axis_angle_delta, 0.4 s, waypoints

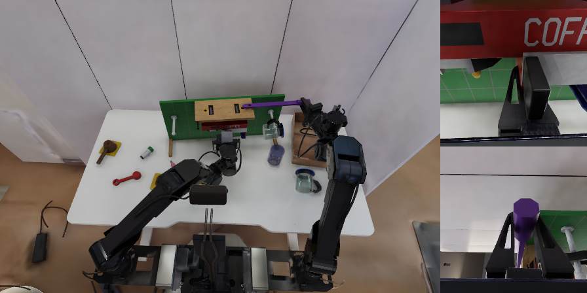R 547 -328 264, 93 37 1, 1 -1 -100, 22. L 488 -31 151, 99 11 -1, 11 -99 0, 4. Camera -170 -31 992, 57 2 -82, 3 -100 0

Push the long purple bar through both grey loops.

right position: 0.0 0.0 0.0; rotation: -0.40 0.77 0.49 0.1; gripper: 0.0
left position: -0.1 -0.1 1.4; rotation: 0.36 -0.53 -0.77 0.5; gripper: 0.0
